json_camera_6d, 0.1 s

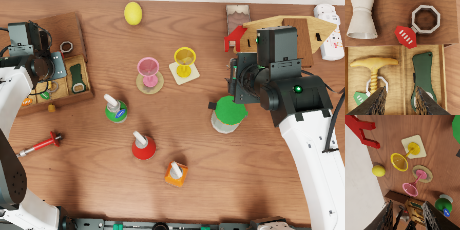R 135 -96 679, -27 -27 92, -3 96 27, 29. L -339 -135 850, -10 -17 98, 97 -23 6, 31. Camera 869, 0 -32 -95
{"right": {"position": [0.135, -0.096, 0.679], "rotation": [0.962, -0.049, 0.270, -0.027, 0.962, 0.273], "gripper": 0.029}, "left": {"position": [-0.339, -0.135, 0.850], "rotation": [-0.220, -0.957, -0.190, 0.971, -0.234, 0.056], "gripper": 0.031}}

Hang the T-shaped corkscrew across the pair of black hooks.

{"right": {"position": [0.135, -0.096, 0.679], "rotation": [0.962, -0.050, 0.269, -0.026, 0.961, 0.274], "gripper": 0.030}, "left": {"position": [-0.369, -0.136, 0.838], "rotation": [-0.241, -0.946, -0.216, 0.965, -0.257, 0.046], "gripper": 0.030}}
